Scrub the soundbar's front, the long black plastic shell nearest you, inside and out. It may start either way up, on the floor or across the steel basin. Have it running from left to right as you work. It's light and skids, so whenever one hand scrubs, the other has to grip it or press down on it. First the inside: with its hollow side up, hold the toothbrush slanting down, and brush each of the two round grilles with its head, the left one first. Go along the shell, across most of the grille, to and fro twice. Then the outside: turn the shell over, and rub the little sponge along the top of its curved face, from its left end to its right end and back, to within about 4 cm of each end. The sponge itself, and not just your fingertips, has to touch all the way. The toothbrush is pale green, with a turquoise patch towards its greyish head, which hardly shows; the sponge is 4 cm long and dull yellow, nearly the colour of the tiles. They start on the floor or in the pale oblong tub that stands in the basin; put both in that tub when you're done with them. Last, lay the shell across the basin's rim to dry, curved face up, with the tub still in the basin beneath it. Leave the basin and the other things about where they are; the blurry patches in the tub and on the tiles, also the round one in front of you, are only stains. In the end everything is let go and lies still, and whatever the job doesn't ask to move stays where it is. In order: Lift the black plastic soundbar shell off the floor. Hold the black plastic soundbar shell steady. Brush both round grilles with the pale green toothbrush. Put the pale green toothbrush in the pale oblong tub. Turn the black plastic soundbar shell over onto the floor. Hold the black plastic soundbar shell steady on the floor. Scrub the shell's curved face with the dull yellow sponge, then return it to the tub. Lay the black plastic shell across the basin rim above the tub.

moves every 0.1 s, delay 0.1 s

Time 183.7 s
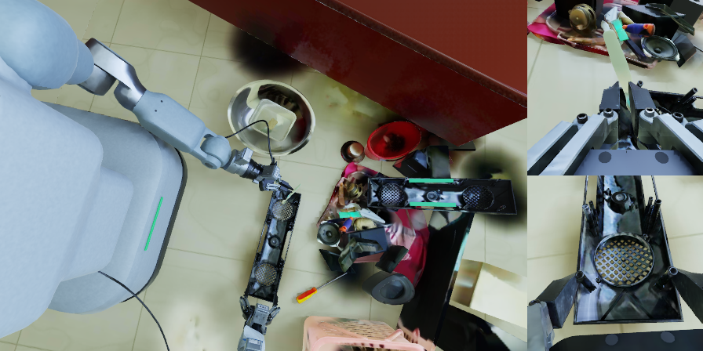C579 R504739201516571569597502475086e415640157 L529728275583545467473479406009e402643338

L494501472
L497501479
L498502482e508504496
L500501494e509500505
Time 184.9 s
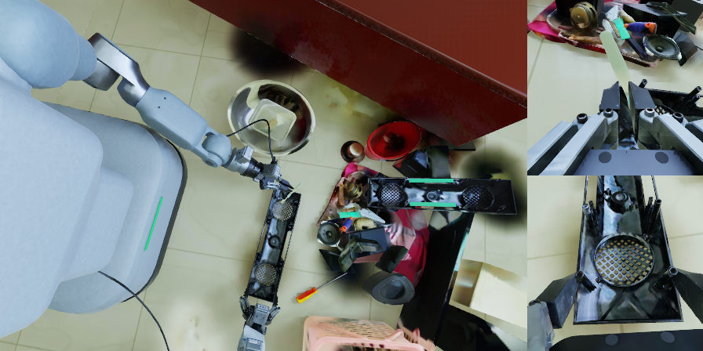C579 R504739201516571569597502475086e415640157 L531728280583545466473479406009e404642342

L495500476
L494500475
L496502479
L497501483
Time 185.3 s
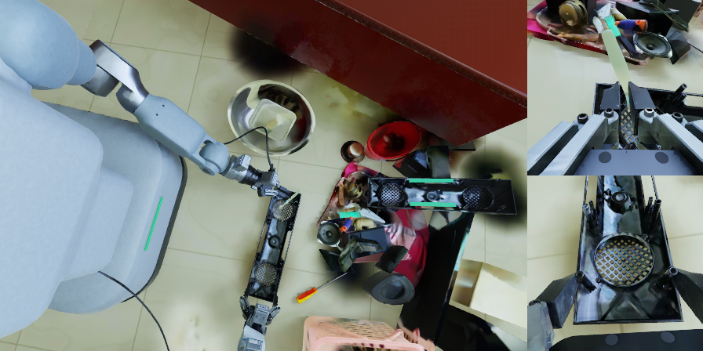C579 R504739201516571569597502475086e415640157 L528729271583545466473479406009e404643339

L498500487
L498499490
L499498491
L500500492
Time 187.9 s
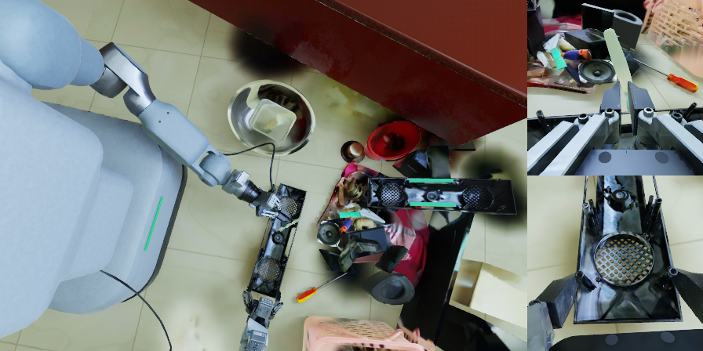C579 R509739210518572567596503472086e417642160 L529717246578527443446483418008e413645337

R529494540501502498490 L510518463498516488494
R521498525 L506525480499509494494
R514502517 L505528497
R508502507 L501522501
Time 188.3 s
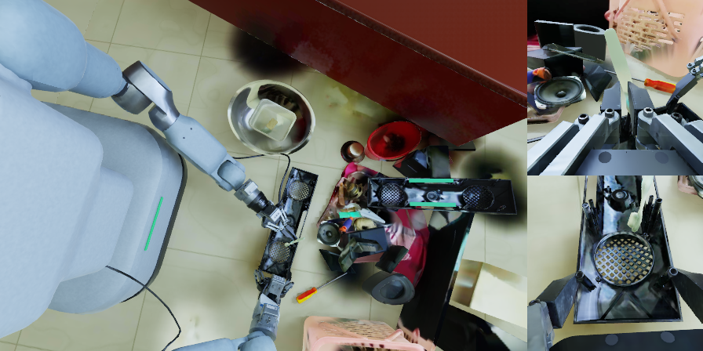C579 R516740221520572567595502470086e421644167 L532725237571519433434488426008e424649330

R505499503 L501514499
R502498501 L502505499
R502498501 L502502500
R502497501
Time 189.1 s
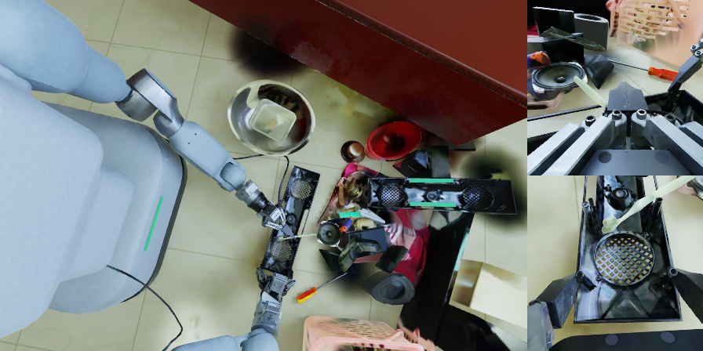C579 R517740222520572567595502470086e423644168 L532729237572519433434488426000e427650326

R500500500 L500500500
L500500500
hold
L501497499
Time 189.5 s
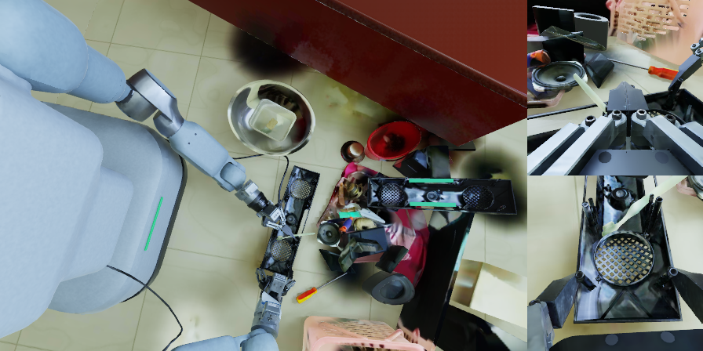C579 R517740222520572567595501470086e423644168 L532730238572519433434488426000e426650327

L501497499
L503498499501498506514
L505499500503496512506
L509493500504493517507
L511491500505492522500
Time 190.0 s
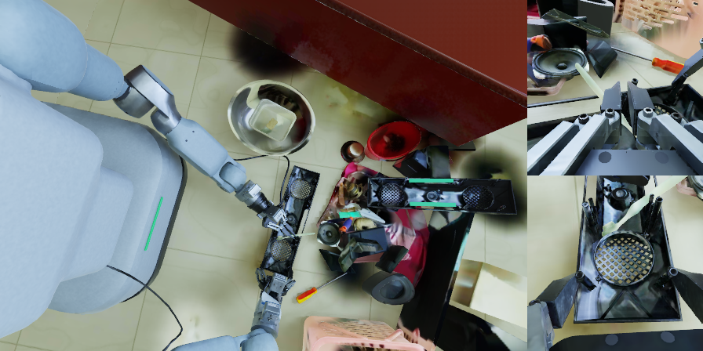C579 R517740222520571567595501470086e423644168 L533733239570536439441481421006e425650329

L513487498506491525506
L515486499507490527505
L516485497506490527508
L519485497506490526506
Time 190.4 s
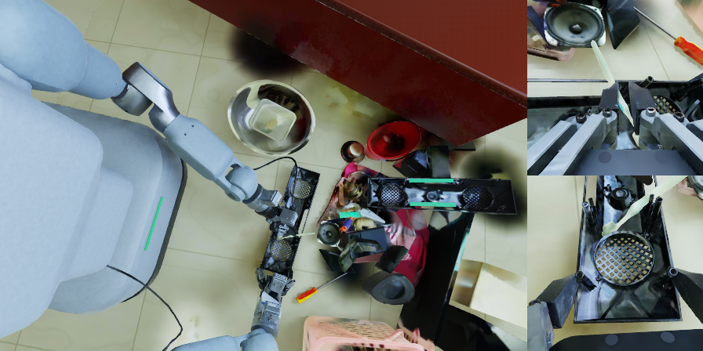C579 R517740222520571567595501470086e423644168 L534733240555569454464470412012e427650327

L519488500507489526509e538506466
L519490500507489527507e569493490
L519492501507490527509
L517498506510491529506e601467503
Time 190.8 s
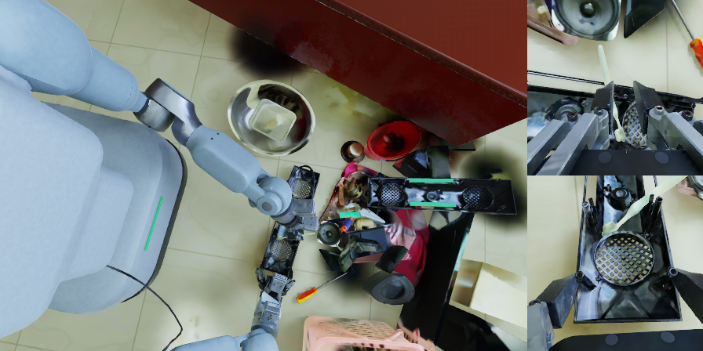C579 R517740222520571567595501470086e423644168 L539731239530589466490467406022e446648319

L515498507510492527507e590465492
L517497509510493523500e576464484
L518497510508494515505
L511500507505495511500
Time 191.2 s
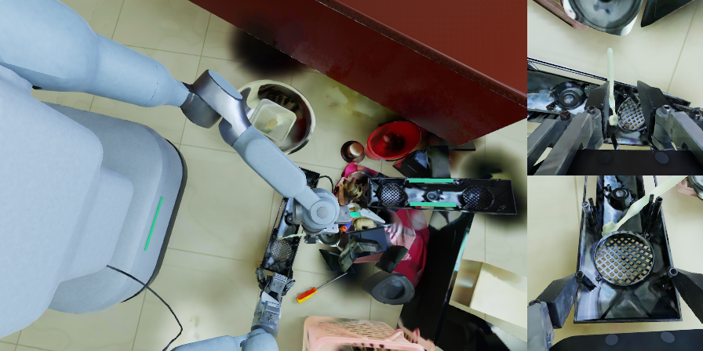C579 R517740222520571567595501470086e423644168 L543730241502597478509478403029e473638317

L503502502502498507500e521486493
L505500504e512491500
L503500502
hold
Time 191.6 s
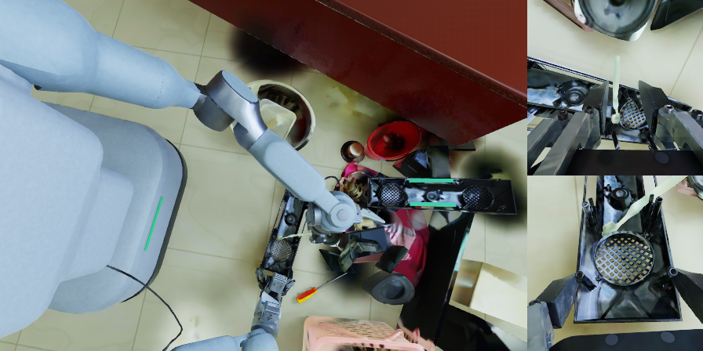C579 R517740222520571567595501470086e423644168 L543731242496598479511480403030e480634314

L502499500
L502498499
L502498499
L502498499
L502498499
L502498499
L501499499
hold
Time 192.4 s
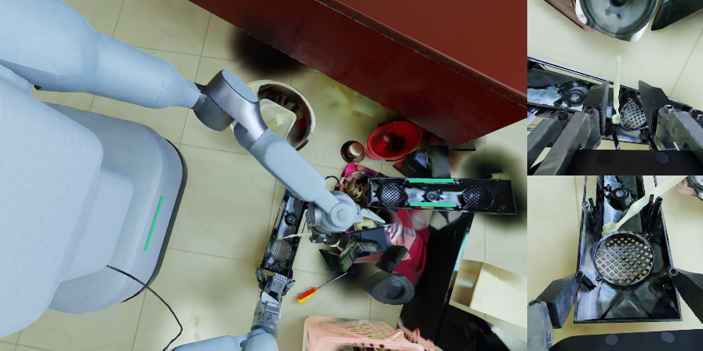C579 R517740222520571567595501470086e423644168 L543730242496598479512480403030e480634314

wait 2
L500509501500501499500
L500518502501502498500
L498521503501501499496
L497519500e510492499
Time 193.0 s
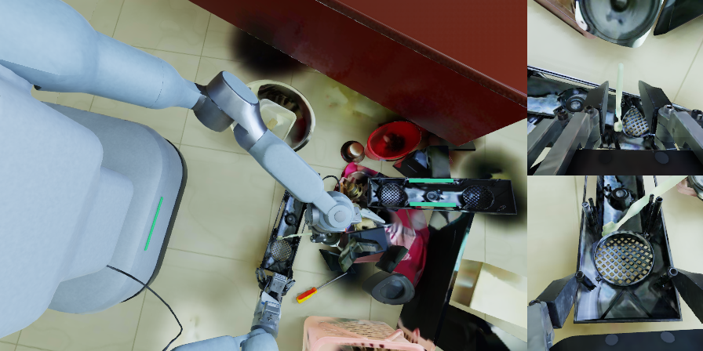C579 R517740222520571567595501470086e423644168 L544735242499598479510480403030e481633314

L498517500e513489499
L501516503
L500510502502501500473
L499504501501501500473
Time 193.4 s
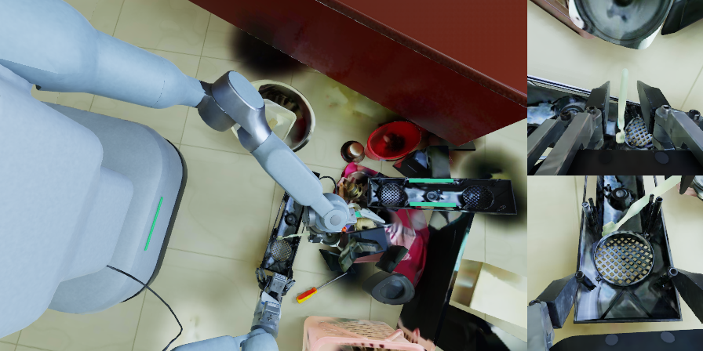C579 R517740222520571567595501470086e423644168 L543741241498598480510480402018e483631313

L501500500500500500483
L500500500500500500495
L500500500500500500495
L500500500500500500495
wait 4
L500487500499500498495
L500474500498501496495
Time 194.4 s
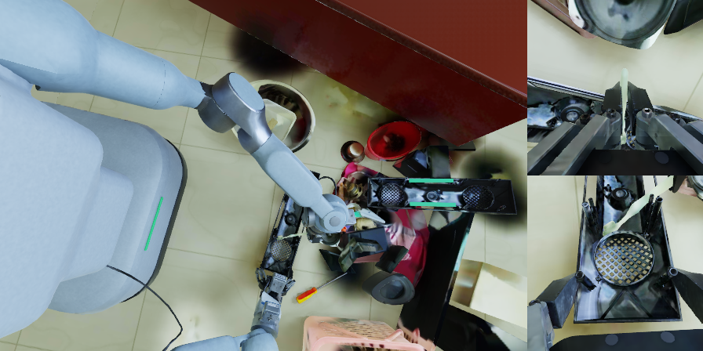C579 R517740222520571567595501470086e423644168 L543739242499598480510480402006e482631317

L499452498494502489495
L497436495490502483495e487490564
L490443493486503477495e476490571
L484457491485505473495
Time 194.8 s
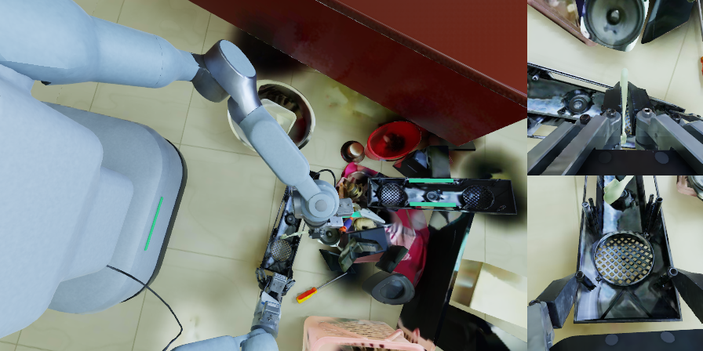C579 R517740222520571567595501470086e423644168 L547718243523592469503468405006e475630335

L473481493485505473495
L473491495484504473495
L473501498485504473495
L474507501485504473495
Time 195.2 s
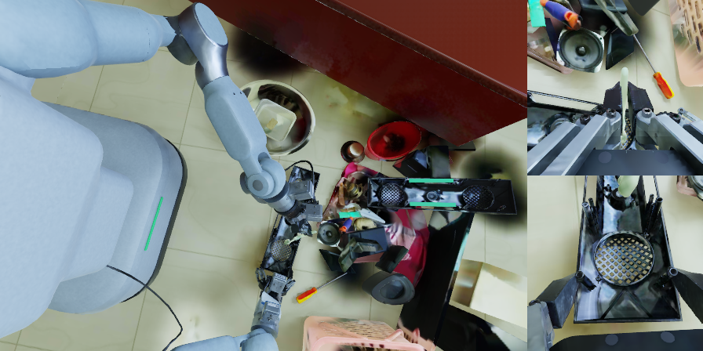C579 R517740222520571567595501470086e423644168 L541711241556566449480451415006e459630352

L476513502487503476495e460515504
L480518507489502478495e463520493
L487523506492500485495
L493530508496499491495
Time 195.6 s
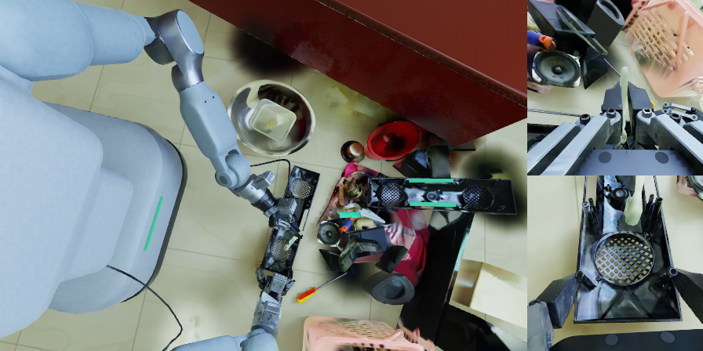C579 R517740222520571567595501470086e423644168 L533714240570534437460446426006e447635353

L498525505499500496495
L499523504
L501518503
L501515501e493508489
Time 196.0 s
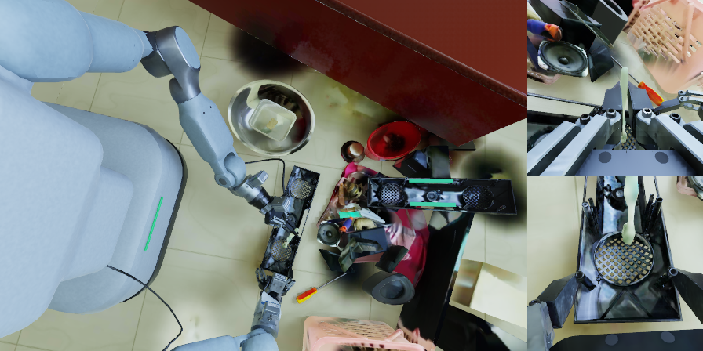C579 R517740222520571567595501470086e423644168 L533722241571531437458447426006e444639348

L500510502e493506493
L499506503
L499502501
hold
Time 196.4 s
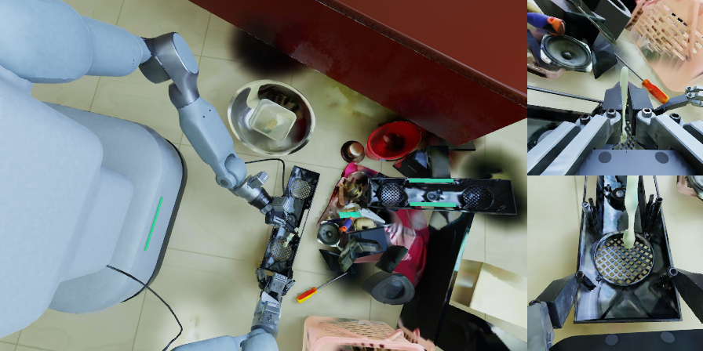C579 R517740222520571567595501470086e423644168 L533725241571531437458447426006e443640346

hold
L499503502
L499507504
L501508509
L503507513
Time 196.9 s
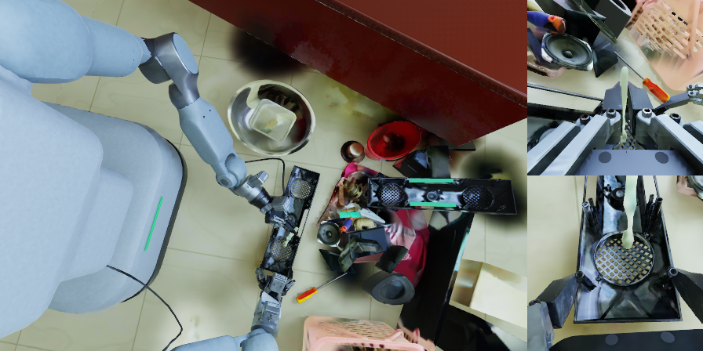C579 R517740222520571567595501470086e423644168 L533726242571531437458447427006e442641346

L500505503
L496504492e492506492
L490502475e489510485
L487501468
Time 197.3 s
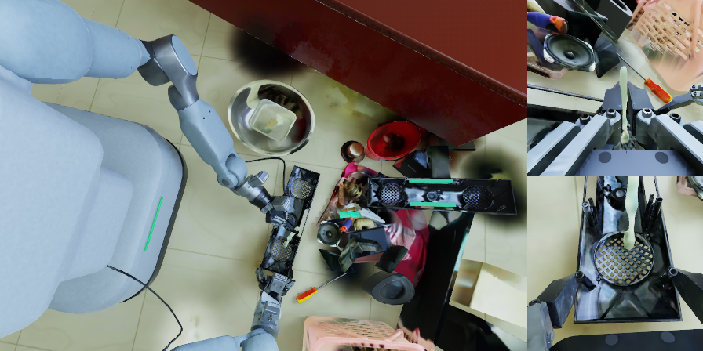C579 R517740222520571567595501470086e423644168 L533726239572531437458447426006e441642344

L489499474
L491501480
L493502482
L497503496
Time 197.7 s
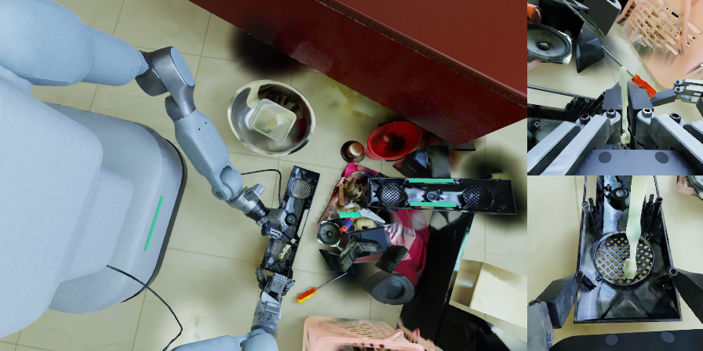C579 R517740222520571567595501470086e423644168 L530726230572531437458447426006e439644340

L503504513e494499504
L510506531e493496511
L511506536
L509507531
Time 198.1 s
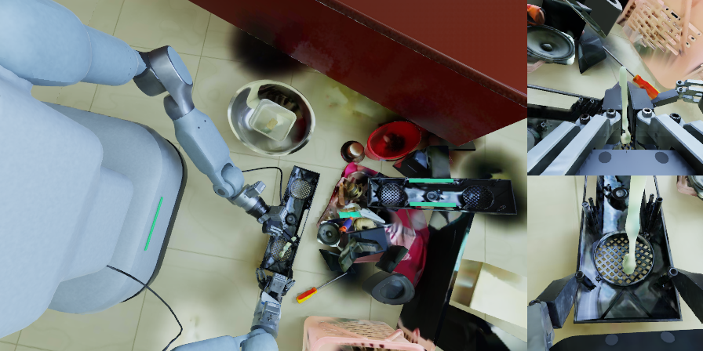C579 R517740222520571567595501470086e423644168 L532726238571531437458446427006e438644341

L507506524
L505505521
L501504508
L495504491
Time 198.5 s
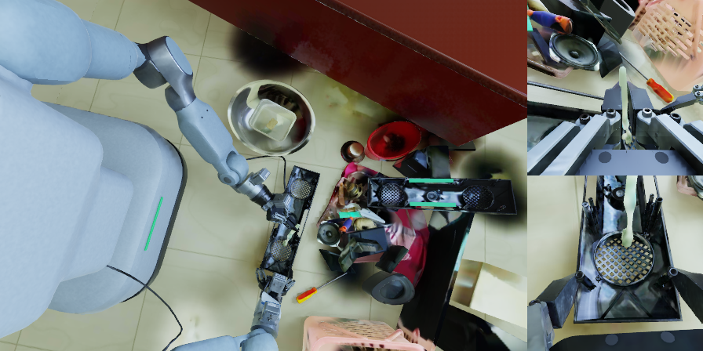C579 R517740222520571567595501470086e423644168 L535727245572531437458447426006e438643343

L488502473
L485502465
L487504472e492509483
L489503479e492507487
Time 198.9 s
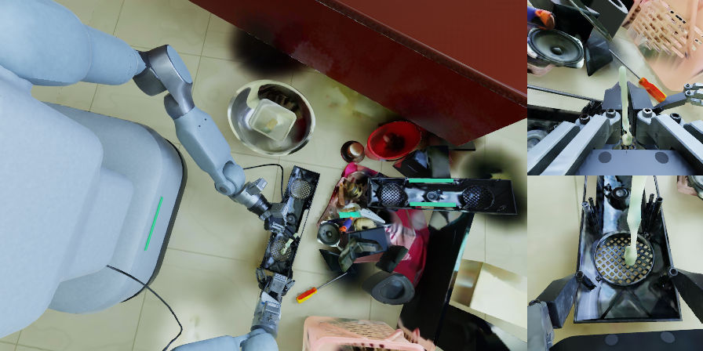C579 R517740222520572567595502470086e423644168 L531726233571530437457447427007e438645339

L492502485
L496503498
L499506511
L507507529
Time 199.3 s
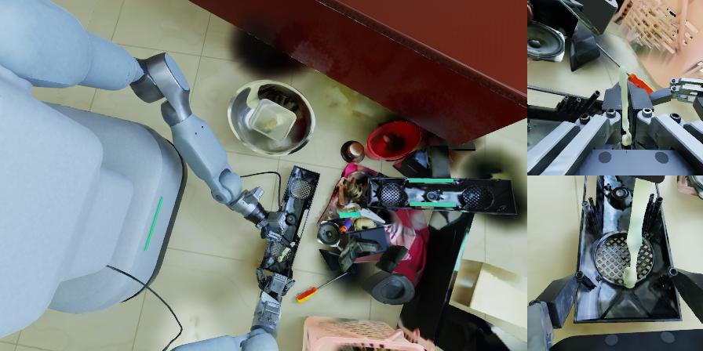C579 R517740222520572567595502470086e423644168 L530726231571530437458446427006e436646338

L511507537
L509507532
L506508524
L504506521
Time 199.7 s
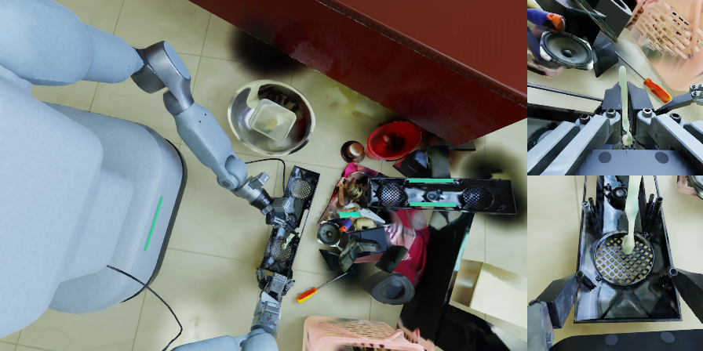C579 R517740222520571567595502470086e423644168 L534727242571530436458446427006e437644342

L500505509e494501501
L495504493e493504493
L489503478
L487503477
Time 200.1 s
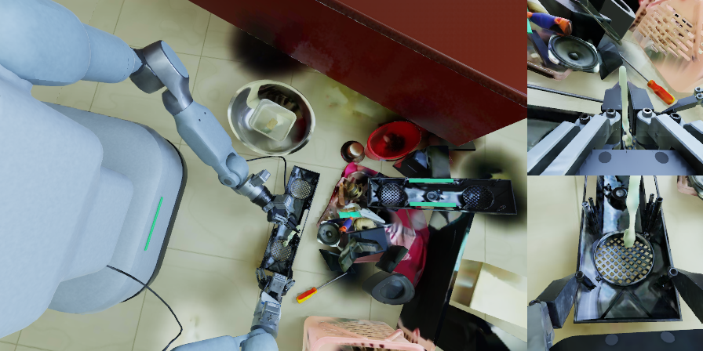C579 R517740222520571567595502470086e423644168 L534727241572530438458447426006e435644341

L488505480
L490504484
L492506488
L493508490
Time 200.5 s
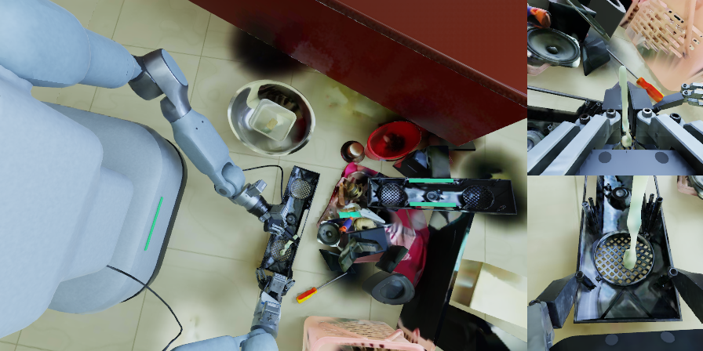C579 R517740222520571567595502470086e423644168 L532726234572530437458447426006e435646338

L493509492
L493507494
L493506495
L492504493
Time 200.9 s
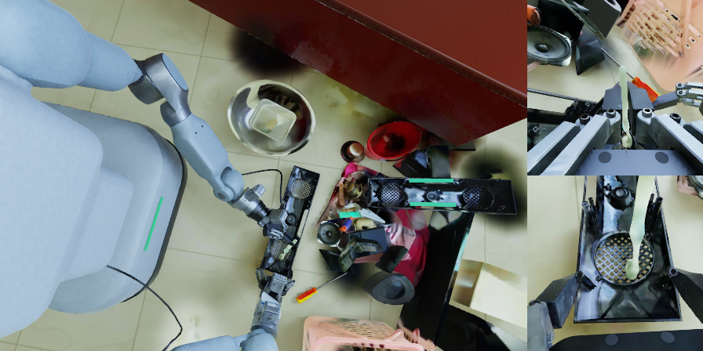C579 R517740222520572567595502470086e423644168 L531726231572530437458447426006e435647336

L492504493
L492505495
L494505498
L495505500
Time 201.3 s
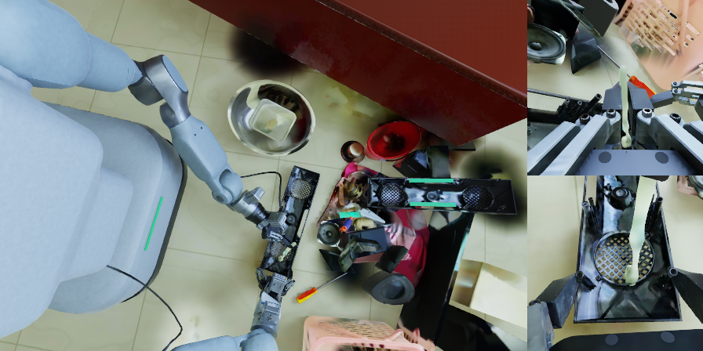C579 R517740222520572567595502470086e423644168 L531726230572530437458447426006e435647335

L495504500
L500500500500500500495
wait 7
L502502507
L504503514
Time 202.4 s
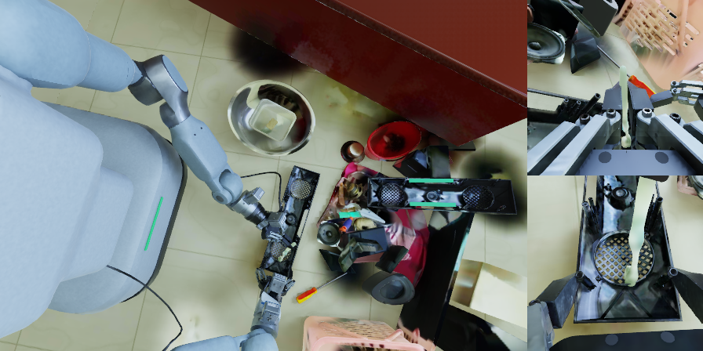C579 R517740222520572567595502470086e423644168 L530726230572530437458446427006e435646336

L509504529
L512505539
L512506540
L510505535
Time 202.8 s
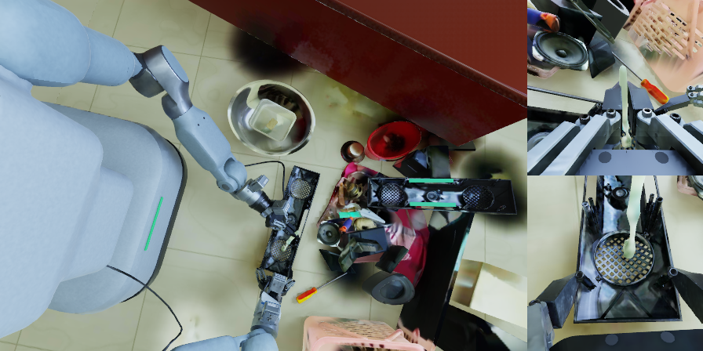C579 R517740222520571567595502470086e423644168 L535727243572529437458447427006e436644342

L505492519502501502495
L501479508503502503495
L497455504505506506495e497476539
L495438508507509508495e501464550
